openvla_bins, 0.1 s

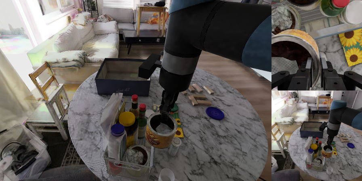R 91 67 401, -3 79 62, 42 -55 72, 9. Camera 518, 3 -79 -62

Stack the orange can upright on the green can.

125 129 127 128 128 128 0
